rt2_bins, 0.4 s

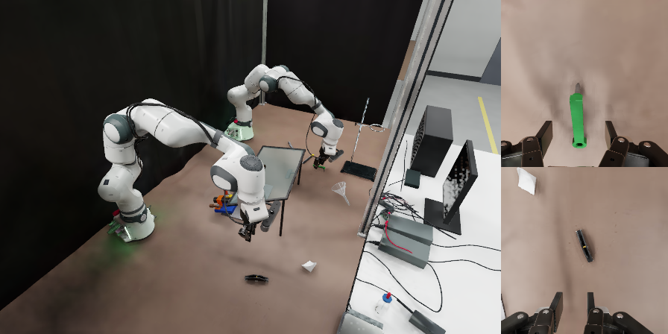R 611 -485 280, -4 4 -100, 3 -100 -4, 30. L 621 422 26, -21 8 -97, -33 -94 0, 62. Camera 954 -1103 1122, -39 70 -60, 88 48 0

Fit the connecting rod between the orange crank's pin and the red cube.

0 128 128 128 128 128 128 170 129 128 127 128 127 128 239
